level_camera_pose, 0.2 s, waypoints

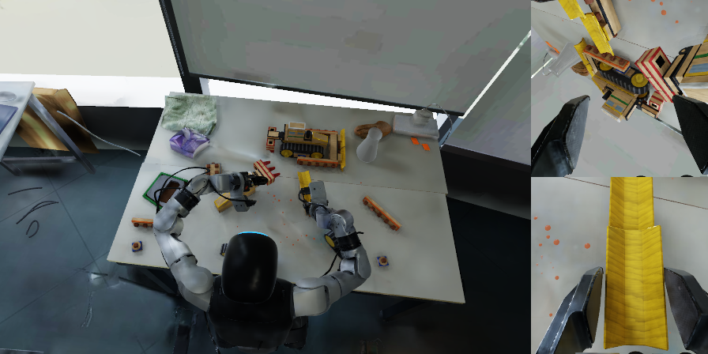R 166 1025 506, -10 72 68, 99 0 15, 43. L -24 929 532, 62 66 42, -78 57 25, 63. Camera 1107, 0 86 51, 100 0 0
R541756376490572568599500515043 L494732383562566542422557525063

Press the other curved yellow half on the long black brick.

R540756375495564577598489515000
